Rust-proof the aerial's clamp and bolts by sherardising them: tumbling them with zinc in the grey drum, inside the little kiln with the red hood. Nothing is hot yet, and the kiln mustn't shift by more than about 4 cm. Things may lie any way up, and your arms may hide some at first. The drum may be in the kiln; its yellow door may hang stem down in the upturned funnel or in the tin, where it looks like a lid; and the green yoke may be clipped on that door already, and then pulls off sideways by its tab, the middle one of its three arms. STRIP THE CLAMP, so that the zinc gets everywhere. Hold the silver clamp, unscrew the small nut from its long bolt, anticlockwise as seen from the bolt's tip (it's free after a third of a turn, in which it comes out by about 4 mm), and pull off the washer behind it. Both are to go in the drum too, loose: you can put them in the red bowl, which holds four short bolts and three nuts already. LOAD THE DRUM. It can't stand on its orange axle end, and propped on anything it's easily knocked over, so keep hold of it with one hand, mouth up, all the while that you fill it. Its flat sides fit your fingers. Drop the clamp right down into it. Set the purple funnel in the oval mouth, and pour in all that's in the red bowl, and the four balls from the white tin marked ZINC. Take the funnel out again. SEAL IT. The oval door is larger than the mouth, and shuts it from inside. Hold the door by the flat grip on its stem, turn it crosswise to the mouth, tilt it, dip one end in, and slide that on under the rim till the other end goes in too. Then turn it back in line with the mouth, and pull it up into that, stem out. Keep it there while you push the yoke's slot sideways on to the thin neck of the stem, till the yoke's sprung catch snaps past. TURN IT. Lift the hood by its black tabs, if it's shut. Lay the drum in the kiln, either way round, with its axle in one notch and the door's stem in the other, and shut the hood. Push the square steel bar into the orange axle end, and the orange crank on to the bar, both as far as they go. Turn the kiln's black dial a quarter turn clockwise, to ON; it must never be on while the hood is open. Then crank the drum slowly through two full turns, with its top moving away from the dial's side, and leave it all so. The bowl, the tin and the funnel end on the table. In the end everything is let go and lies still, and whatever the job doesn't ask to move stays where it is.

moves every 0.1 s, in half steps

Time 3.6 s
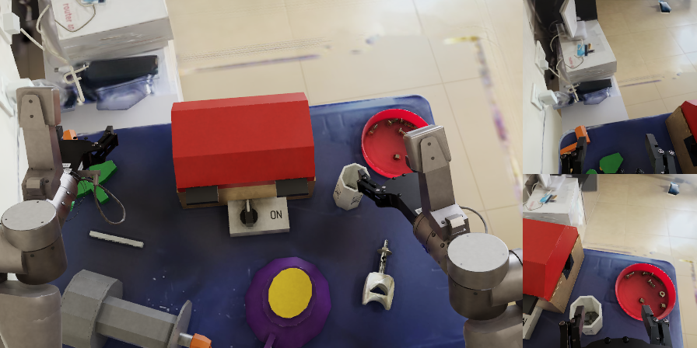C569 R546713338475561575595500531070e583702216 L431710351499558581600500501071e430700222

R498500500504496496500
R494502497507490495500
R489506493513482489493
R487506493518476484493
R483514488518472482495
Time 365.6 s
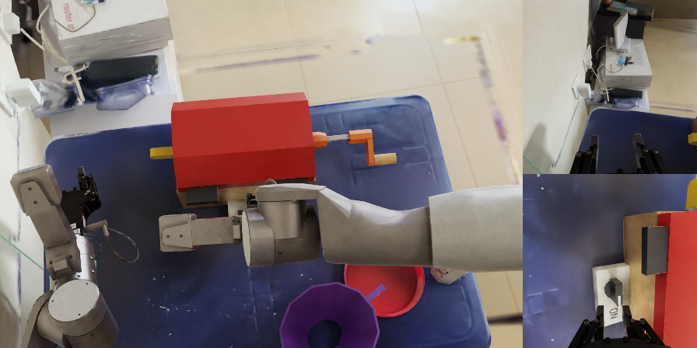C569 R495726320487593534496465594022e581644292 L425712332471543585595500532041e422699201

R540428506514494501505
R558458524519492508505
R555484517512498505500e554456485
R552492519514496505500e546454482
R559490532520492506500
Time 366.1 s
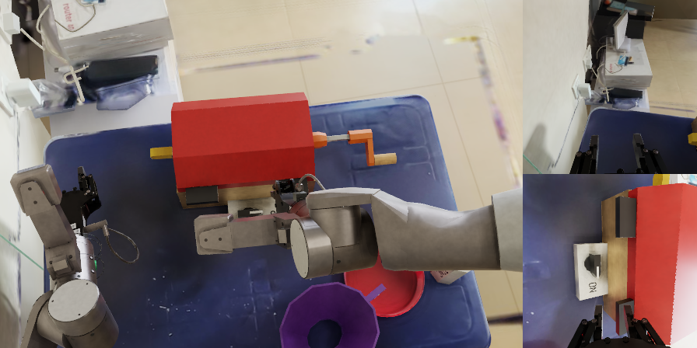C569 R506718325479586546492452587026e594630289 L425712332471543585595500532041e422699201

R575496532520494506500
R545498516512498505500
R545500516510498505507
R552496525515494508507
R573500529518496506510
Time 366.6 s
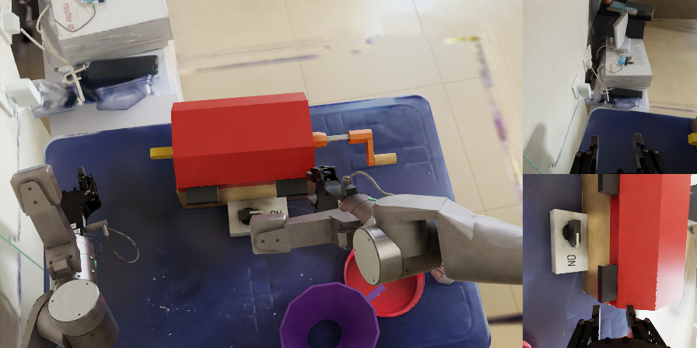C569 R519717332471577557491439578033e608628280 L425712332471543585595500532041e422699201

R571498529517494508507
R571498531517494510500
R573498531517496508500
R575500534519496508500e561530432
R548500521512498505500e543534450
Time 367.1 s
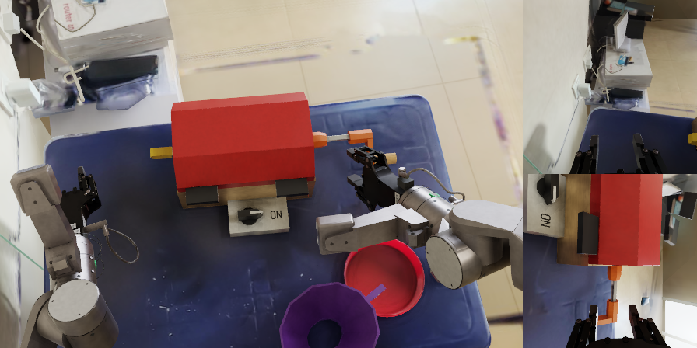C569 R535716340461564566491425566038e623630266 L425712332471543585595500532041e422699201

R553506517508502505500
R552496525515494508500
R560502526513498507500
R552504521510500505500e522522460
R540500518510498505500e519522466
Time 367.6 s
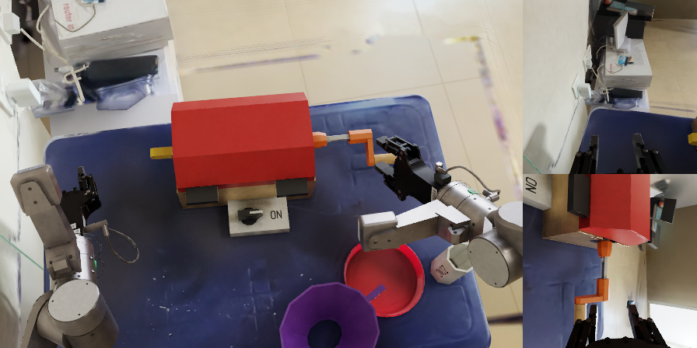C569 R546715345454553571493418557038e629634257 L425712332471543585595500532041e422699201

R539502516508500505500
R531502513506500503500
R525498511506500503500
R521500508506500503500
R520502506
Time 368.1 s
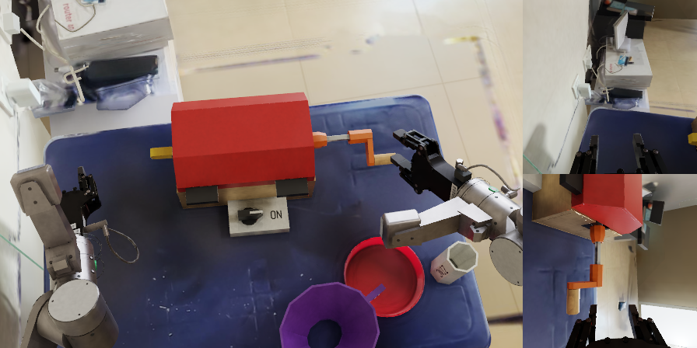C569 R552715348452548573494415552038e630636254 L425712332471543585595500532041e422699201

R518502506502498500500
R517500508504498500500
R519500508504500500500
R512500503
R506500501
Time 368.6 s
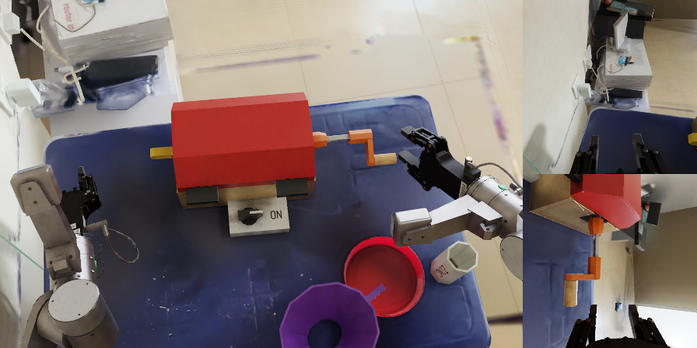C569 R554715349451546574494414550038e631636253 L425712332471543585595500532041e422699201

hold
hold
R503516492502500502500
R505532486
R504548478
R502540482500500500500
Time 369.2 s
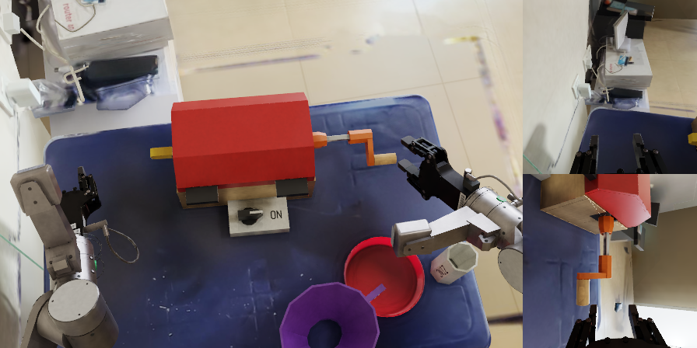C569 R555720347450544575495413549038e630637254 L425712332471543585595500532041e422699201

R502534484
R501530486e498518498
R499524490e500518496
R503518492
R503514494
